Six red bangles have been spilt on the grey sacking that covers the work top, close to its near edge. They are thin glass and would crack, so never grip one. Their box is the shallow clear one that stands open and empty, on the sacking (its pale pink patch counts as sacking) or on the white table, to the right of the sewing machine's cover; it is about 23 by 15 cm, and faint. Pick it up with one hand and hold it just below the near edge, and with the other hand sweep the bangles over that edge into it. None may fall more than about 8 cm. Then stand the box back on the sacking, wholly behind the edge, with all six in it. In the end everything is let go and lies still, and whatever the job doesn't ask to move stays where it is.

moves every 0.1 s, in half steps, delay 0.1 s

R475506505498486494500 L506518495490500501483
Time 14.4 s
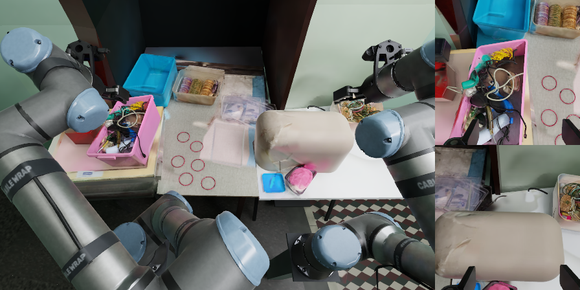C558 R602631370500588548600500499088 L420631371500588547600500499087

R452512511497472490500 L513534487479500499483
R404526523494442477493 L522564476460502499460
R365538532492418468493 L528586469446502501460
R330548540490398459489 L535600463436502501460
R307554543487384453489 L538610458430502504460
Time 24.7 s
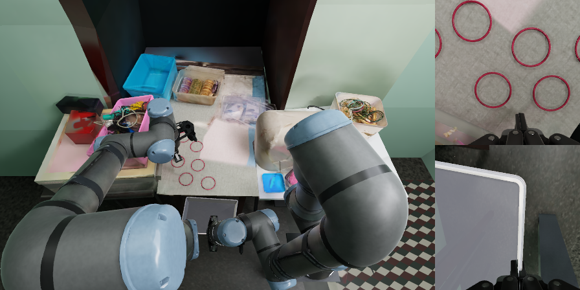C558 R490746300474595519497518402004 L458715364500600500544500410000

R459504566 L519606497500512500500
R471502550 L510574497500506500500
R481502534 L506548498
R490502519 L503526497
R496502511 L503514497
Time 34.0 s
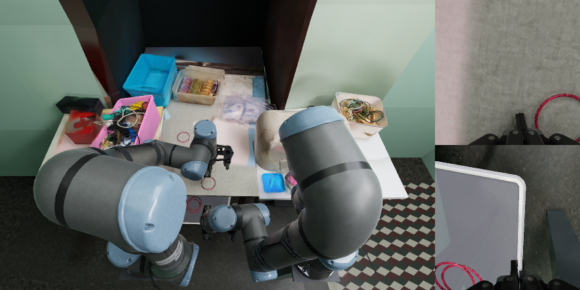C558 R485747309474595519497519402004 L491732358500600500495500400000

L496502414
L495500400
L494500390
L493500386
L494496399
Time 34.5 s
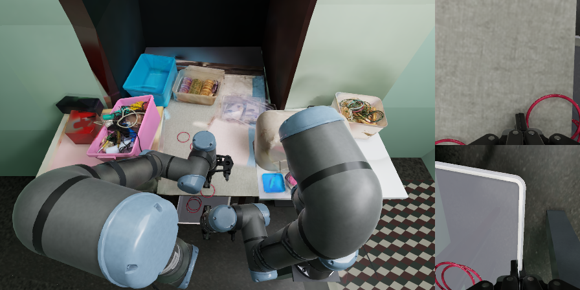C558 R485747309474595519497519402004 L490731345500600500495500400000

L494490411
L497478459
L500468503
L485472570500496500500
L473480627500492500500
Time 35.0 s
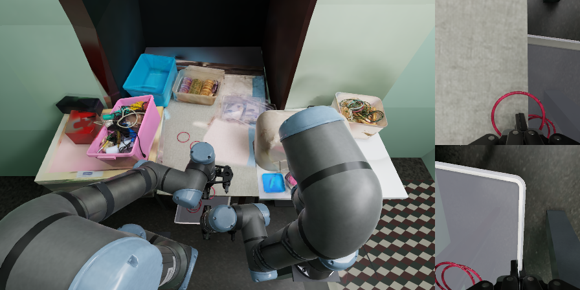C558 R485747309474595519497519402004 L490729337500600500495500400000

L456490669500490500500
L445498697500488500500
L440504706500488500500
L437508709500488500500
L445516678500492500500
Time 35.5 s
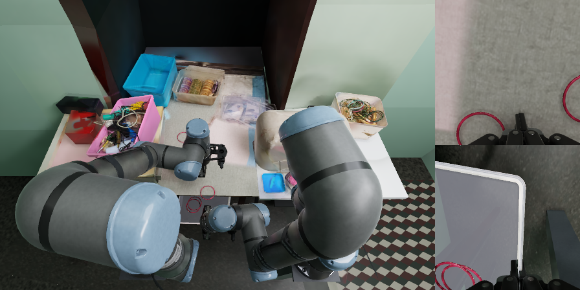C558 R485747309474595519497519402004 L483728364500600500500500400000

L454522645500494500500
L468524597
L480524561
L490518519
L494512489
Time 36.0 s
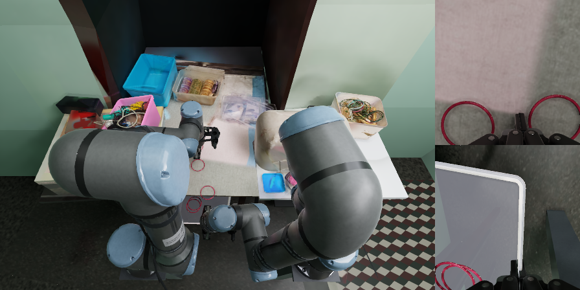C558 R485747309474595519497519402004 L478731381500600500503500400000

L498506454
L500504425
L502502399
L502500381
L502500368
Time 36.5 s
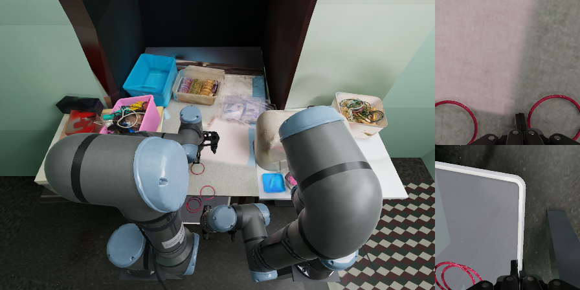C558 R485747309474595519497519402004 L478732372500600500503500400000

L504500361
L503500357
L503502357
L505502356
L503502354
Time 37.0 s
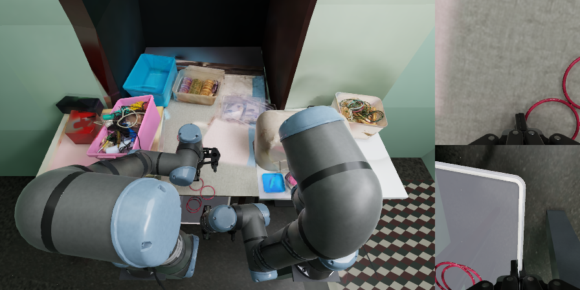C558 R485747309474595519497519402004 L478731351500600500503500400000

L503496375
L501490398
L500478453
L499468498
L496474579
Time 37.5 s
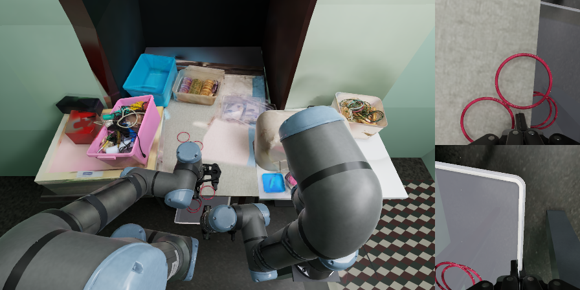C558 R485747309474595519497519402004 L479730336500600500503500400000

L491480645500498500500
L486488699
L485496731
L482500750500496500500
L481504758
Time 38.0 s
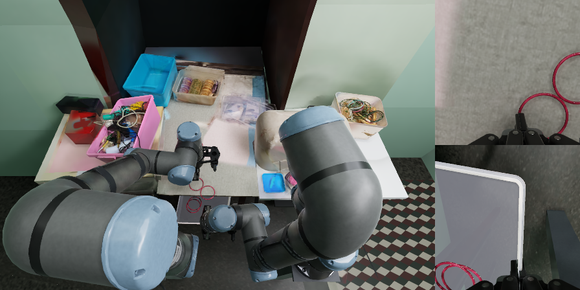C558 R485747309474595519497519402004 L478727361500600500503500400000

L482506760
L481510758500496500500
L483518720
L485526682
L489524621
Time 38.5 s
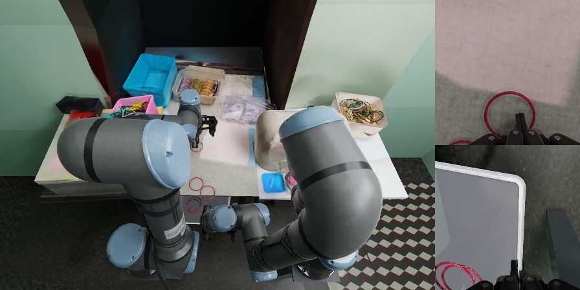C558 R485747309474595519497519402004 L475728398500600500505500400000

L492518575
L495512541
L497506521
L498504510
L498502504
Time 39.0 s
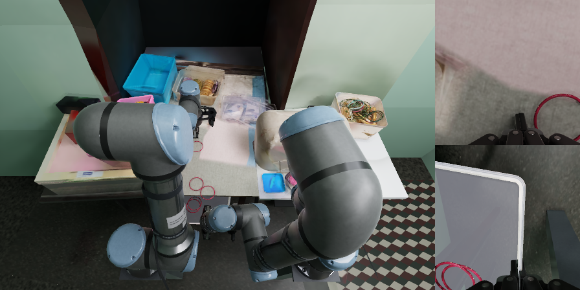C558 R485747309474595519497519402004 L475730407500600500506500400000

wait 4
L505492481
L511484460500502500500
L524482410500506500500
L538484364500508500500
L547488325500510500500
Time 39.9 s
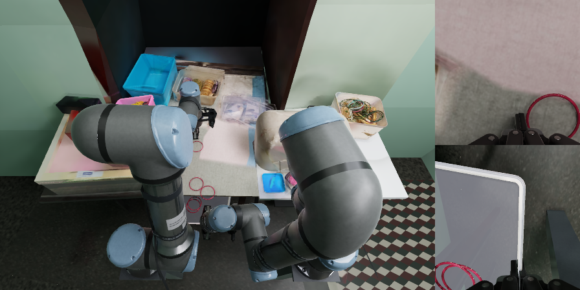C558 R485747309474595519497519402004 L477729399500600500504500400000

L555492301500512500500
L558494285500512500500
L560496278500512500500
L558498285500512500500
L554498293500512500500
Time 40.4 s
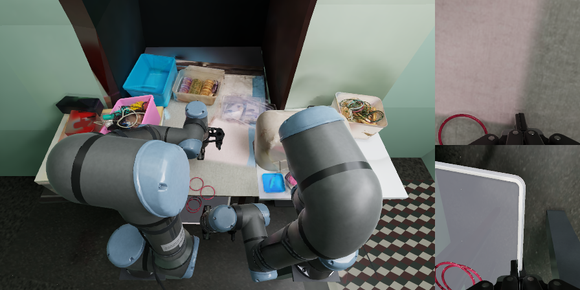C558 R485747309474595519497519402004 L485728371500600500498500400000

L543510336500510500500
L533524374500508500500
L520524418
L512520451
L507512474
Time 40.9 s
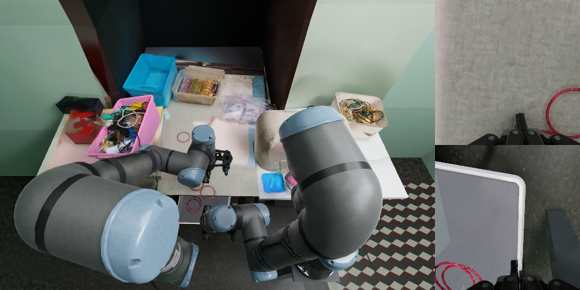C558 R485747309474595519497519402004 L490730351500600500494500400000

L504506486
L502504493
L502502496
hold
hold
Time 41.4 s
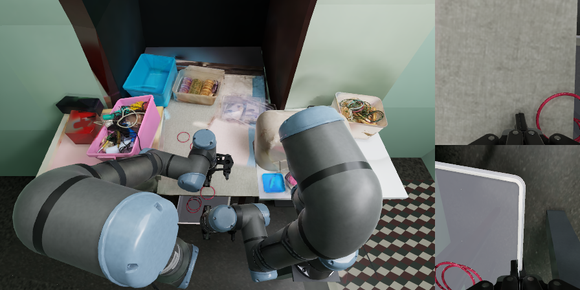C558 R485747309474595519497519402004 L490731349500600500494500400000

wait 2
L501504502500502500500
L504508502500506500500
L502508493
L502506483
L499504464
L496502451
L496500436
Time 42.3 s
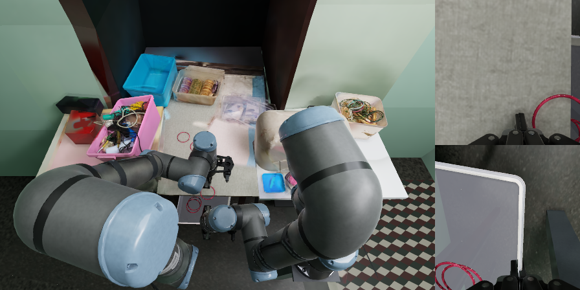C558 R485747309474595519497519402004 L491732346500600500491500400000

L493500425
L494494427
L494490430
L497478471
L501468507500496500500
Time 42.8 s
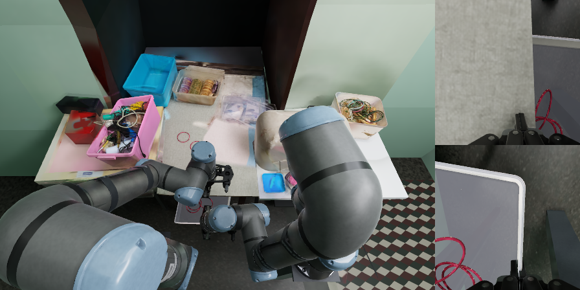C558 R485747309474595519497519402004 L490731336500600500491500400000

L476474559500492500500
L453480599500486500500
L434494620500482500500
L420504629500482500500
L429514611500486500500
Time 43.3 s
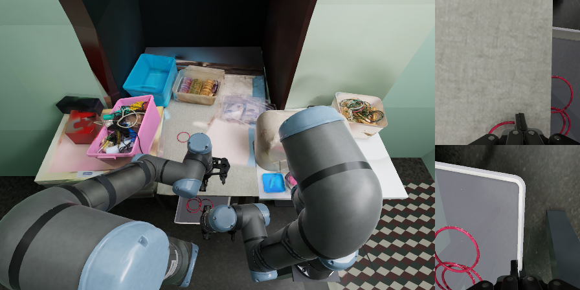C558 R485747309474595519497519402004 L485728347500600500497500400000

L440518594500490500500
L459520563
L474520540
L486516512
L492510491
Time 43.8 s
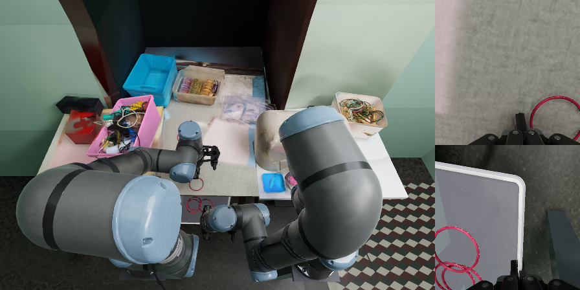C558 R485747309474595519497519402004 L478731358500600500501500400000

L496506464
L498504442
L498502423
L501502408
L501502398
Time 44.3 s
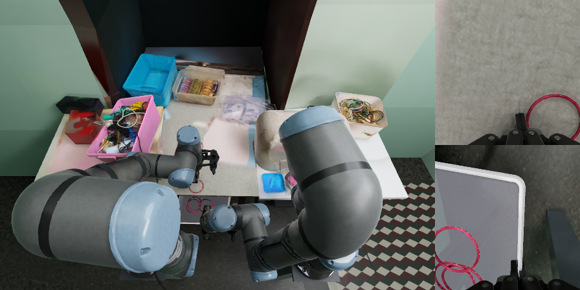C558 R485747309474595519497519402004 L477732351500600500501500400000

L501502392
L500494403
L501488416
L501478463
L499468506
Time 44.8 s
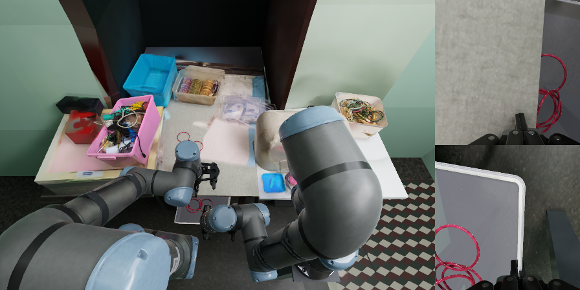C558 R485747309474595519497519402004 L477731337500600500501500400000

L495472582500498500500
L494478649
L490486701500496500500
L489494733
L488500752500494500500
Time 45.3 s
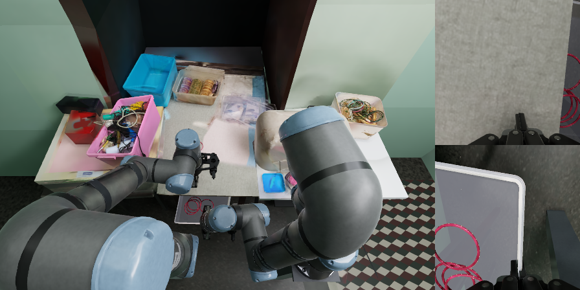C558 R485747309474595519497519402004 L477727354500600500502500400000

L488502760
L486506761
L486508759500494500500
L487516719
L488524682
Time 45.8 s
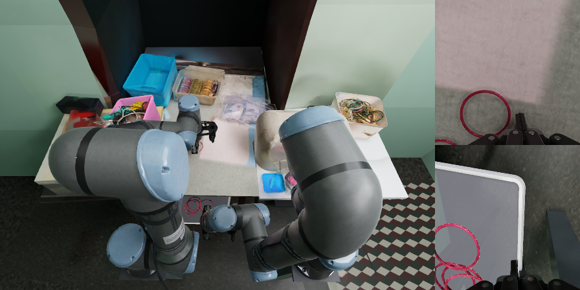C558 R485747309474595519497519402004 L476728392500600500505500400000

L490522623
L493518576
L496512542
L497506521
L498504510
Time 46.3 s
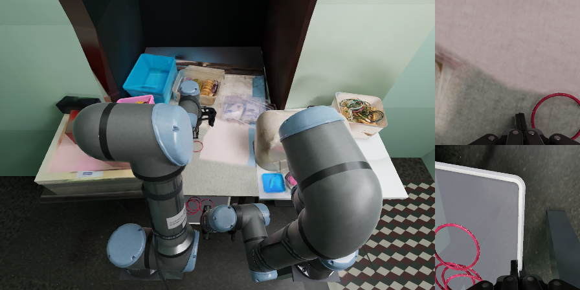C558 R485747309474595519497519402004 L475731407500600500506500400000

hold
hold
L499498496
L499498496
L499498496
L499498496
L501498494
L499498496
L499498496
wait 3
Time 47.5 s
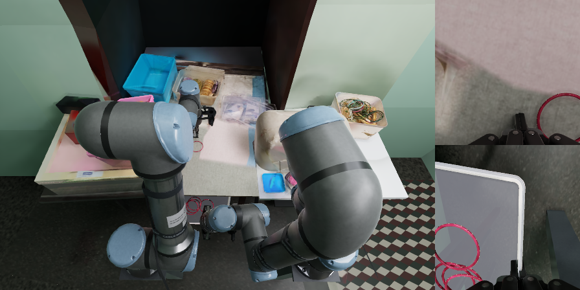C558 R485747309474595519497519402004 L474731407500600500506500400000

L495502497502486499500
L489508496500472500500
L492508484500472500500
L497506471500478500500
L505504446500486500500
L513502424500492500500
L518502399
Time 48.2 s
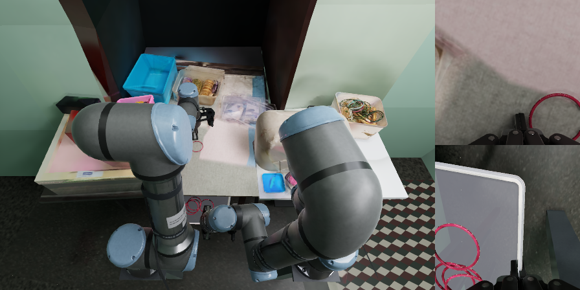C558 R485747309474595519497519402004 L473732403500600500518500402000

L524502381
L526502369
L528502362
L528500359
L528500359
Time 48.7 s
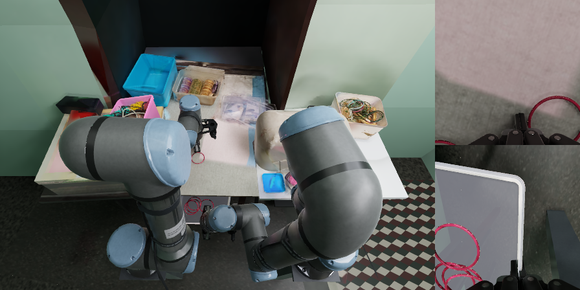C558 R485747309474595519497519402004 L477732385500600500519500402000

L530500358
L529502356
L529502356
L527502358
L527502358
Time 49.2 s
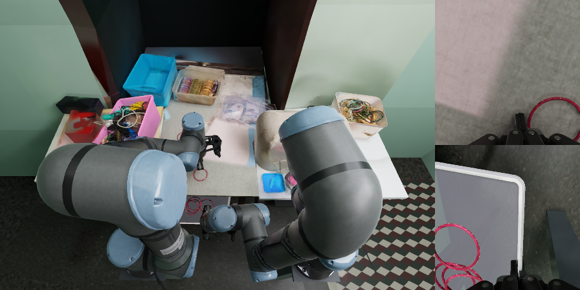C558 R485747309474595519497519402004 L481732363500600500519500402000

L527502358
L527502358
L527502358
L524496379
L519490398
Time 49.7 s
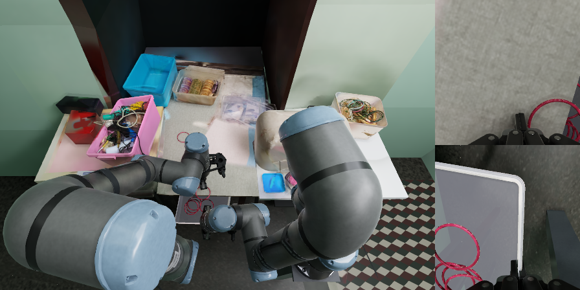C558 R485747309474595519497519402004 L485732341500600500519500402000

L509478451500498500500
L500468497500494500500
L477472566500492500500
L457478624500488500500
L438486669500486500500
